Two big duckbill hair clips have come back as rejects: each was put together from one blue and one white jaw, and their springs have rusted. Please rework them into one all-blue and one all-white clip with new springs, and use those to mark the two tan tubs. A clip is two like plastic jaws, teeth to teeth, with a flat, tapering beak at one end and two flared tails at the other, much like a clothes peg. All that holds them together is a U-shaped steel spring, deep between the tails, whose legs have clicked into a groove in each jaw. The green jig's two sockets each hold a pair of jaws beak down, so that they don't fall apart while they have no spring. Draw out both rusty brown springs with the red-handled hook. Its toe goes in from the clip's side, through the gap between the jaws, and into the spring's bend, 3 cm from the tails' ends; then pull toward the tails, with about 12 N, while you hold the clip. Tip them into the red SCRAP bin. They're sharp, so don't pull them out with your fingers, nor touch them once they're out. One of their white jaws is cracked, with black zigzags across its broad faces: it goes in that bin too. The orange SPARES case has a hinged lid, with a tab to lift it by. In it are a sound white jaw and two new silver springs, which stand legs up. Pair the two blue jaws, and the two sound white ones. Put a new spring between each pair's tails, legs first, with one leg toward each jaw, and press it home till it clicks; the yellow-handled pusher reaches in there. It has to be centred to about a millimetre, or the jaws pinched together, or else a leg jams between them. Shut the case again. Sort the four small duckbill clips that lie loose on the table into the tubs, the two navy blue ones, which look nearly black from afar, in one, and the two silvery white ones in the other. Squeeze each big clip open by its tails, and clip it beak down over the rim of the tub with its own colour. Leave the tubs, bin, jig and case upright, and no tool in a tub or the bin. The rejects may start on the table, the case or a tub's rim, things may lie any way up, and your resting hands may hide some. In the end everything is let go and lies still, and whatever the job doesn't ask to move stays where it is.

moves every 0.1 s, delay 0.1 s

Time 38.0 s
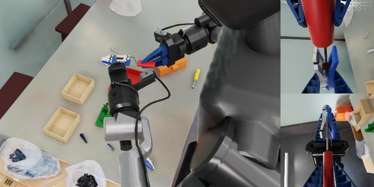C556 R504674392413507451512599493016e590612451 L481677404486508599512599494019e505667270

R520500493 L490504497
R525499491 L488505496
R522500494 L490504497
R510499500
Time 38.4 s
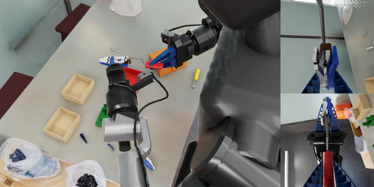C556 R512673390414507450513599493016e593611451 L478679403484509598511599493019e505667270

R508500499
R509499499
R510499499
R508499499
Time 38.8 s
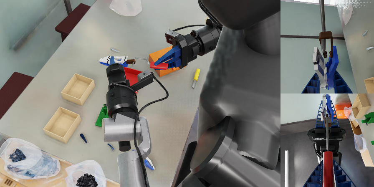C556 R514673389414508450513599493016e594610451 L478678403484509598511599493019e505667270

R507499499
R507499499
R507500499e508499498
R506500500e508500498
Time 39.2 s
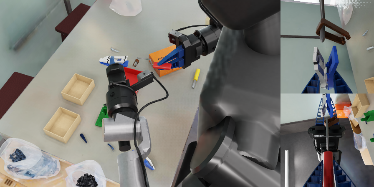C556 R517672389414507450513599493016e595609451 L478678403484509598511599493019e505667270

R504500501
hold
hold
hold
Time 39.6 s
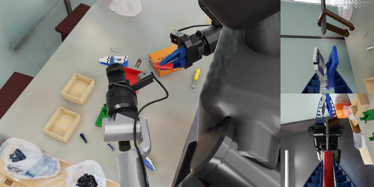C556 R518672389414508450513599493016e597609450 L478678404484509598511599493019e505666270

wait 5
L495501493497498492490
L489501487494495485490
R495510509499498497490 L485498484493494483490
R491520517499496493490 L487498484493494483490
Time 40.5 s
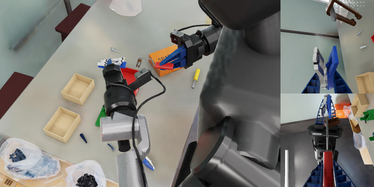C556 R518673389414508450514599492016e597609450 L476679400482518597526596487019e504666268

R488525522500496492490 L489498484494495483490
R487524522499496492490 L492497484495495482490
R487524523499496492490 L496498484494496482490
R487524523500495492490 L499497484495497482490
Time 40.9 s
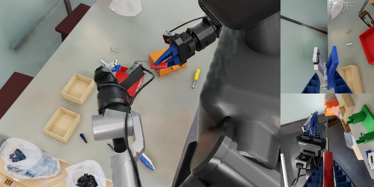C556 R514682397419517444527596490016e593610451 L472680394482533593551584481019e502664266

R488525522500495492490 L502497483496498482490
R487524522500496492490 L505498483496498482490
R487524522499496492490 L508498484497498481490
R487524523499495493490 L510497484498499481490
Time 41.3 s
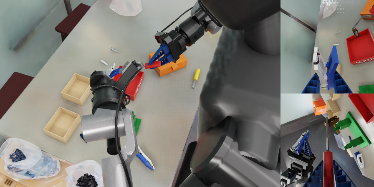C556 R510692406425526439540591490016e587614451 L475680387490543590573565477019e499660262

R487525522500495493490 L512499484498500481490
R487525522500496492490 L514500485499501481490
R489526516503497494490 L516507485500501480490
R492529510508498496490e492515496 L516515484500501480490
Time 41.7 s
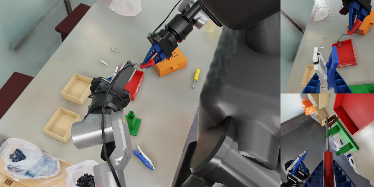C556 R505704416433534434551585492016e579621451 L482680380506545589589538475019e499657257

R496530501513499497490e502507498 L516523485501501482490
R498528497516500500490 L515527487502501484490
R500518492517500500490 L515531488502501484490
R500509493516501499490 L513529491502501486490
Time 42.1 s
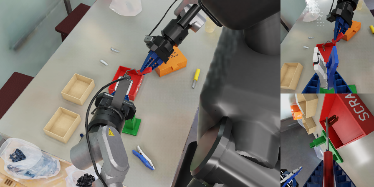C556 R504714415435548441553584510016e578623450 L488689375517541589594519473019e502658254

R499501495510500500490 L508520494501501491490
R500501497508500500490 L507515496501500493490
R500504498509501500490 L507514496502500493490
R500502497508500500490 L506515495501500493490
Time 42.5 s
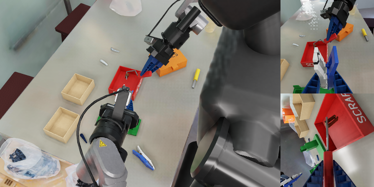C556 R504717414435558450554581524016e582619451 L492697373524537590595508471019e507662254

R500502497506500500490 L504512496501500494490
R499501499505501500490 L503508497501500496490
R500503497509501500490 L501504498
R500505497512500500490
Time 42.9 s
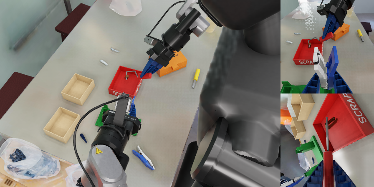C556 R504718413435564459553577535016e586619451 L494702372527534590596502471019e510664255

R501504494510500499490
R501504496511501499490
R501504494511501500490
R502504494511501500490
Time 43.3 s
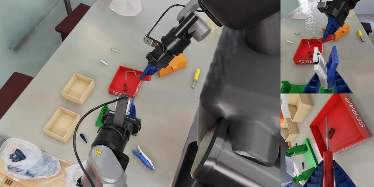C556 R503719412435570471553569549016e592623449 L494702372527534590596502471019e510664255

R502503496506501500490
R500501497
hold
hold
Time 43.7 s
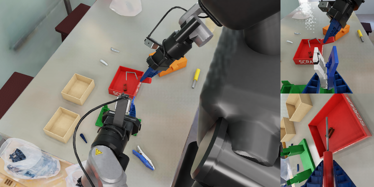C556 R504720410435572475553567552016e597627447 L494702372527534590596502471019e510664256

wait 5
R501488500 L500510500
R501479500 L500518501
R500478500 L500520501
R500487500 L501512501
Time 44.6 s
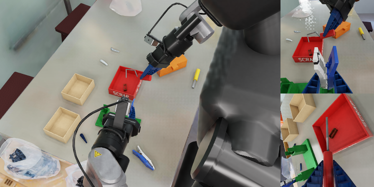C556 R504714411435572475554567552016e598624448 L493707372526534590596502471019e511665257

R500494500 L501511500499499499490
R500498500 L501511500
L501511500
L501509501
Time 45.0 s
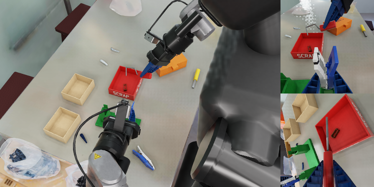C556 R504713411435572475554566552016e598622448 L493711372526534590596502472019e512667259

L502507501
L501506500
L501506500
L501507500
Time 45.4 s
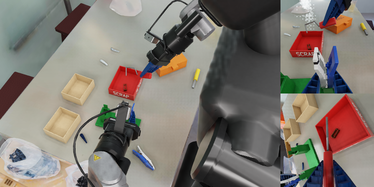C556 R504713411435572475554566552016e598622448 L493714372526534591596501472019e513667260

L501507500
L500504500
L500503500
hold
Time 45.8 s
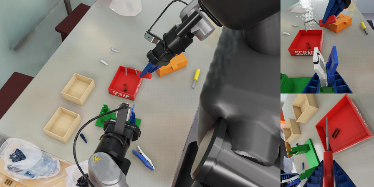C556 R504713411435572475554567552016e598622448 L493715372526534591596501472019e513668261

hold
L500501500500499501515
L500501500500499501515
L500501500500500500513
hold
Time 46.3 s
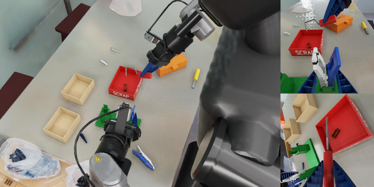C556 R504713411435572475554567552016e598622448 L493715372525534591596501473033e513668261

hold
hold
hold
L497491489
L494483478
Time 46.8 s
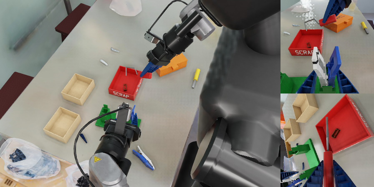C556 R504713411435572475554567552016e598622448 L493714371526533591596501472033e512667259

L495483475495502495500
L500486478491504490500
L502488484489506489510
L505492488488507488510
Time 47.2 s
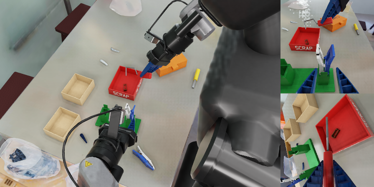C556 R504713411435572475554567552016e598622448 L492708362534539585594486469037e507662254

L506493488487507488506
L506494486486506488500
L506495485485504489500
L506497484484503490500
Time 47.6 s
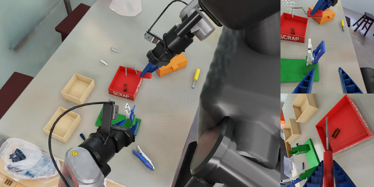C556 R504713411435572475554567552016e598622448 L495705356549548573587462467042e498656255

L507500484483503491500
L507501485483503492500
L506502485482502494500
L505502484481501496500
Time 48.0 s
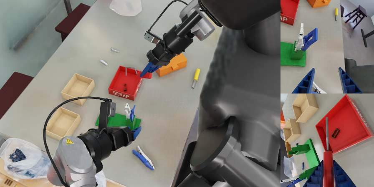C556 R504713411435572475554567552016e598622448 L498705350557557558579444477042e491651257

L505504485481500497500
L505506486480499498500
L505509488480498499500e483481507
L504511490481497501500e483480509
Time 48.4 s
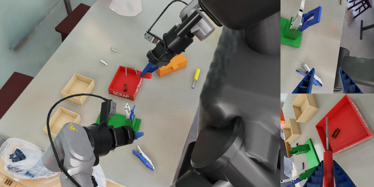C556 R504713411435572475554567552016e598622448 L500707344559569542577436496042e486646260

L503513490481496502500
L503513491481496502500
L503515492482495503500
L503517493482494505500e490489514
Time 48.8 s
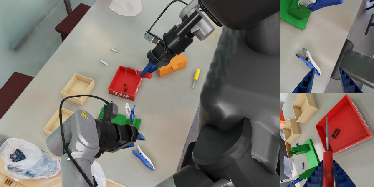C556 R504713411435572475554567552016e598622448 L501712341554580525578441520042e481640265

L503517492483493505500e490488514
L502516493484493506500
L501510495490496504500
L502507497491496505500
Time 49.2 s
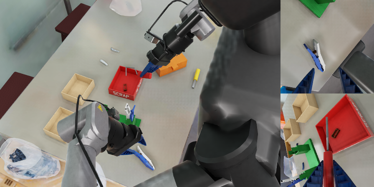C556 R504713411435572475554567552016e598622448 L502718339547587512578452539042e478638271

L500510495487493507500
L503506497492496504500e493489513
L501505497493496504500e493487512
L498507495490495506500
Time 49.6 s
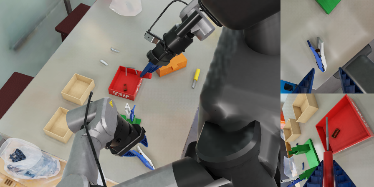C556 R504713411435572475554567552016e598622448 L502721338541591505577463551042e477636274

L501507497491495506500
L501504498495497503500
L501504497494497503500
L500506496491495505500e496491518
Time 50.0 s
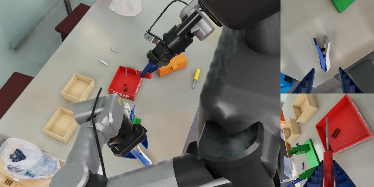C556 R504713411435572475554567552016e598622448 L502723337535594497575474560042e475634279

L500506497490495506500e495489521
L498504498494497504500
L499502499
L499501498
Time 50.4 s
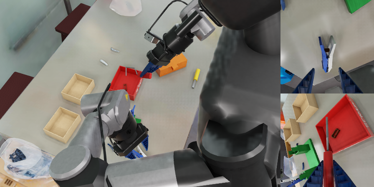C556 R504713411435572475554567552016e598622448 L503724336530595490573484567042e474632285

hold
hold
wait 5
L502509501
L503515502500499500500
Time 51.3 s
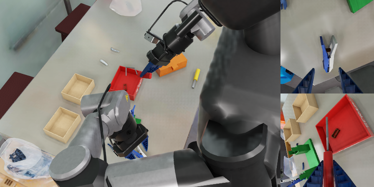C556 R504713411435572475554567552016e598622448 L502726336529595490573485567042e475633285

L505516501
L503510500
L503508499
L503508499e500499504
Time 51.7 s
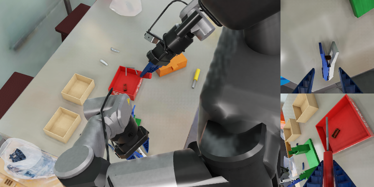C556 R504713411435572475554567552016e598622448 L503730336530595490572485567042e476635286

L504508499e500498504
L502506499
L502506500
L503506500
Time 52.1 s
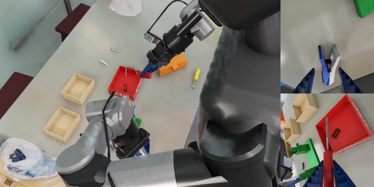C556 R504713411435572475554567552016e598622448 L504733336530595490572485567042e476635287

L503506499
L503505499
L502503499500500500460
L501501500500500500460
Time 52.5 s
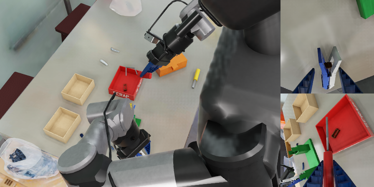C556 R504713411435572475554567552016e598622448 L505735336530595490572485567029e476636288

L501500500500500499471
L501500500500500499482
L501500500500499500482
L501500500500499500482
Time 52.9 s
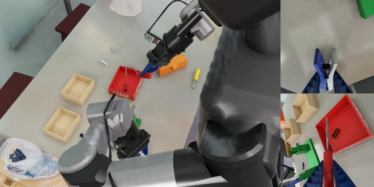C556 R504713411435572475554567552016e598622448 L505735336530595490572485568019e476636287

hold
hold
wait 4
R496485497495500503490 L501494500
R492471493491500506490 L500488500
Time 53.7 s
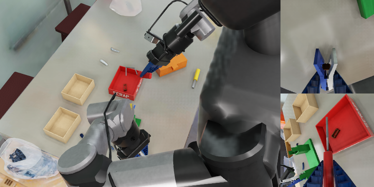C556 R503710410434570473553569549016e598620449 L505734336530595490572484568019e476635287

R491470495492499507490 L499486501
R487471492490499508490 L496472503503502501490
R483469490487499509490 L495458505505504502490
R484474492489499508490 L491457509508505503490
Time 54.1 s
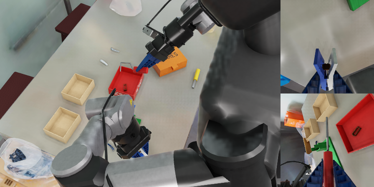C556 R498697405426556461543582537016e597615450 L504723336529595493574483565019e474630284

R487482494492499507490 L491462510509506503490
R488484494492499506490 L491465509509506503490
R492490495494500504490 L494476507506505502490
R491490495495500505490 L493476506506505503490
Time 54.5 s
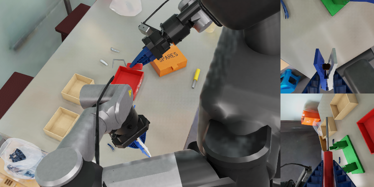C556 R494691403423546455536589529016e595615450 L502711339526597501579479558019e471622279

R489487493493500506490 L493469507508506503490
R487486493492500506490 L491464509510506503490
R491491496494499504490 L494476507507504502490
R492491495494499504490 L493476507506504503490
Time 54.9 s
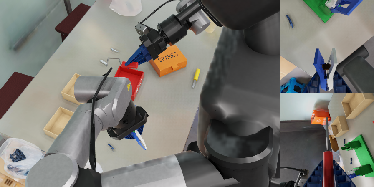C556 R490686401420535451529594520016e594618450 L499699342523597510584475549019e471615274

R489488493493499505490 L493469508508505503490e500479490
R488486492492500506490 L491464510510506504490
R492491495495500504490 L493476506506504503490
R491489494494500505490 L493477507507505503490
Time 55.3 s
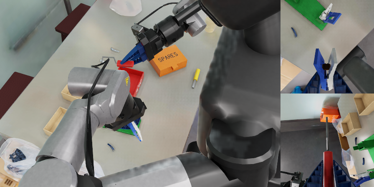C556 R486680398418524447522597510016e591622450 L496687345520596519588474540019e471608269

R487485492491499507490 L491471509510507505490
R487485492491499506490 L490470511510507505490
R486484492490499507490 L489472512511508506490
R485480490488499510490 L486471514513509508490
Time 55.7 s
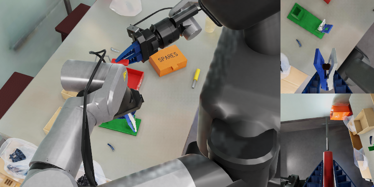C556 R481675395418511444514599498016e589627449 L493677348516594529593475528019e472604265

R483487487491499507490e491525492 L484476515514510510490
R482494485495500503490 L484482516514510510490
R489496491 L485491515512510511490
R497498497 L485495515512509511490
